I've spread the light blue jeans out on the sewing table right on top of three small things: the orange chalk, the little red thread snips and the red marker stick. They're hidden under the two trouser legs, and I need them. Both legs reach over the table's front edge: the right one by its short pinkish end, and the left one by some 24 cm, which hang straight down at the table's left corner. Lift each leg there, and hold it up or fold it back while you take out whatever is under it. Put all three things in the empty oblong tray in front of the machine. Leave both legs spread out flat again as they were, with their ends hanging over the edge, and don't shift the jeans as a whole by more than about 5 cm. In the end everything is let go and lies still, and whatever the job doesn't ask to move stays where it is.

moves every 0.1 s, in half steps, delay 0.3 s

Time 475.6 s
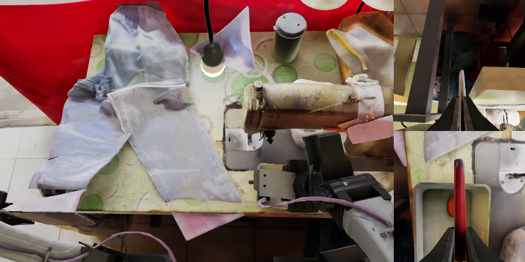C566 R533690298467590529504471596010 L384710283565576495503504600003

R533516465494486499491 L508584446518518495497
R538528470494490499491 L512596444521518495496
R531534475494488501491 L512604444525520494496
R515538480496488503491 L513604454525520494496
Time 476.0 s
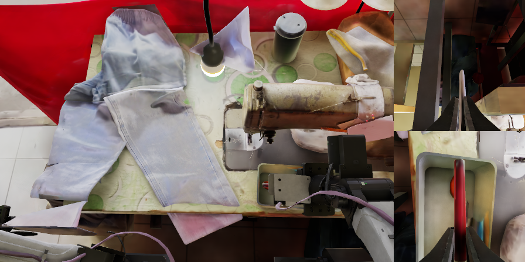C566 R540691297469591529503470595010 L383718278565576499503499600004

R507536491500488502491 L515600463527520494496
R500532498502490502491 L517598477521520495496
R499526504505494503491 L518596485518518495496
R499524504503496504491 L521592495510518497496
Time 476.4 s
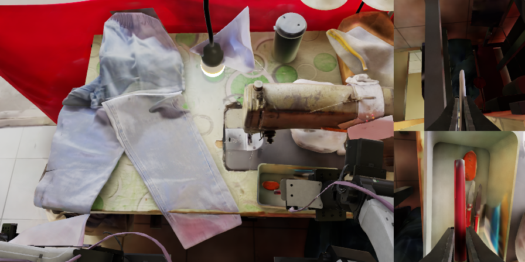C566 R548697295471592525502474597010 L382732271566575508504487599005

R498522502 L523592503503516495496
R496520503 L522586515493514497497
R496518501 L522584525488510498497
R495510497 L525560519489510496497
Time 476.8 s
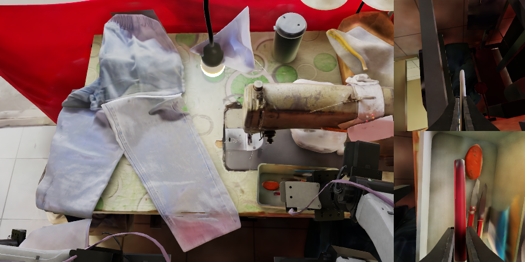C566 R548702296471592525499474596010 L382745271566574512505480598004

R495508495 L526550522485508496497
R495506493 L525544521483506496497
R495508491 L526544522481504497497
R494506489 L524538513485504496497
